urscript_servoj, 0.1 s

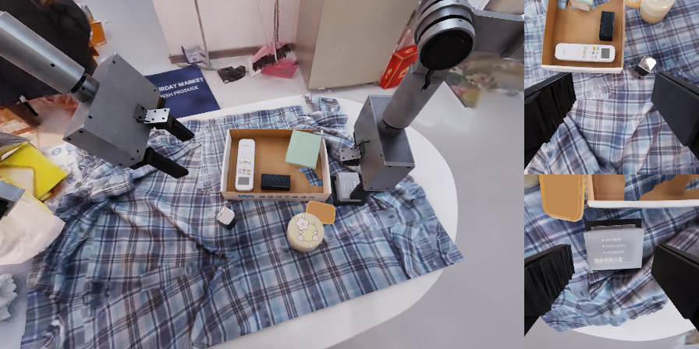R joints 48 51 -7 -86 93 87 -14, 631 -203 78, 1 0 -100, 100 -6 1, 72. L joints -20 57 -52 -101 -79 101 9, 638 145 164, 1 -50 -87, -100 -1 0, 72. Base. Head 0 60. Camera 372 -1 537, 50 -1 -86, -1 -100 0
servoj([0.8316, 0.8902, -0.1152, -1.5053, 1.6255, 1.5141, -0.2420]) # right
rq_move(1) # right
servoj([-0.3427, 0.9985, -0.9104, -1.7572, -1.3750, 1.7663, 0.1527]) # left
rq_move(0) # left
set_base([0.000, 0.000, 0.0000])
set_head([-0.0006, 1.0492])

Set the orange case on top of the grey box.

servoj([0.8588, 0.9033, -0.1038, -1.5119, 1.6480, 1.5350, 0.0199]) # right
rq_move(0) # right
set_base([0.000, 0.000, 0.0003])
set_head([-0.0004, 1.0482])
